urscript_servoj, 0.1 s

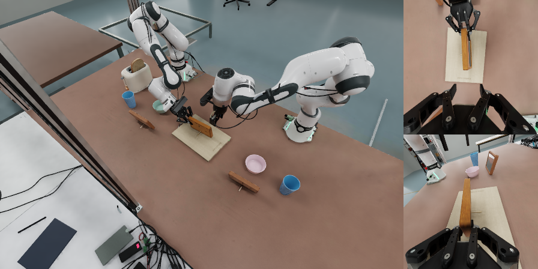R joints -17 39 57 -129 49 161 -103, 394 -67 92, -17 72 -67, 98 3 -21, 22. L joints 32 26 -82 -120 22 123 29, 389 123 227, -8 -11 -99, -100 1 8, 66. Camera 1017 493 1056, -48 -37 -80, -60 80 -1
servoj([-0.3031, 0.6786, 1.0020, -2.2506, 0.8576, 2.8077, -1.7891]) # right
rq_move(191) # right
servoj([0.5511, 0.4559, -1.4235, -2.0934, 0.3907, 2.1398, 0.5147]) # left
rq_move(64) # left

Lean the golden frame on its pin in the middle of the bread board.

servoj([-0.2288, 0.6926, 0.9080, -2.1734, 0.7997, 2.7031, -1.6656]) # right
rq_move(254) # right
servoj([0.5901, 0.3896, -1.4471, -2.1278, 0.4103, 2.1478, 0.4924]) # left
rq_move(65) # left
